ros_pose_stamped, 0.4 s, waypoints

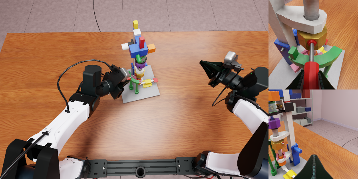R 380 -247 261, 63 77 -1, 77 -63 -3, 0. L 356 61 165, 50 -71 -50, -82 -57 -2, 16. Camera 58 35 795, 37 -1 -93, -2 -100 1
right_pose: {position: {x: 0.3800, y: -0.2471, z: 0.2613}, orientation: {x: -0.645, y: -0.295, z: -0.632, w: 0.312}}
right_gripper: {position: 0.0000}
left_pose: {position: {x: 0.3562, y: 0.0607, z: 0.1653}, orientation: {x: 0.763, y: -0.408, z: 0.449, w: 0.224}}
left_gripper: {position: 0.0161}

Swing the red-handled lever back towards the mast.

right_pose: {position: {x: 0.3807, y: -0.2481, z: 0.2665}, orientation: {x: -0.642, y: -0.297, z: -0.635, w: 0.309}}
left_pose: {position: {x: 0.3368, y: 0.0263, z: 0.1896}, orientation: {x: 0.830, y: -0.185, z: 0.508, w: 0.135}}
left_gripper: {position: 0.0000}
